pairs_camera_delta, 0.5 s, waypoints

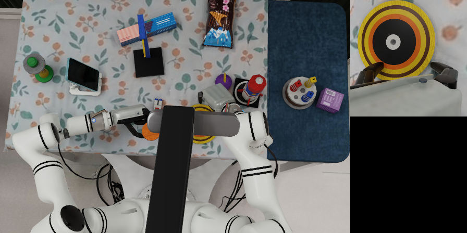R 108 -20 1465, -21 50 84, -45 -81 37, 75, tips -2 55 131, -2 147 139, -12 91 82, -30 90 78, -49 95 76. L -73 56 1353, 68 72 -14, 74 -66 13, 19, tips 15 76 132, 18 119 138, 22 87 83, 39 88 76, 57 95 71. Camera 1449, 0 -20 -98

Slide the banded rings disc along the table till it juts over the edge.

R: position x=-2 y=+47 z=-6 rotation rx=-0.6 ry=+0.1 rz=-0.1 grip=+1 thumb thumb_x=+0 thumb_y=+0 thumb_z=+0 index index_x=+0 index_y=+0 index_z=+0 | L: position x=+0 y=+0 z=+0 grip=-19 thumb thumb_x=+0 thumb_y=+0 thumb_z=+0 middle middle_x=+0 middle_y=+0 middle_z=+0
